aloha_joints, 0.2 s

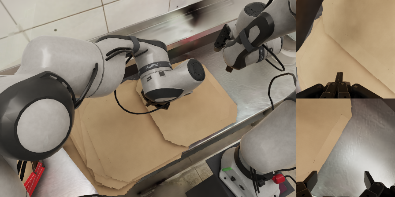R joints -5 9 -27 -153 -24 169 -41, 382 -553 178, 6 -21 -98, 53 -82 21, 88. L joints -13 39 -47 -116 65 119 -48, 377 -116 170, 32 26 -91, -73 -55 -41, 0. Camera 6 75 988, 42 -22 -88, -45 -89 0
[-0.219, 0.685, -0.826, -2.022, 1.130, 2.083, -0.846, 0.00, -0.089, 0.160, -0.468, -2.668, -0.415, 2.956, -0.720, 0.99]

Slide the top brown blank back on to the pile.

[-0.305, 0.777, -0.787, -1.900, 1.151, 2.025, -0.795, 0.00, -0.064, 0.236, -0.482, -2.629, -0.455, 2.994, -0.675, 1.00]
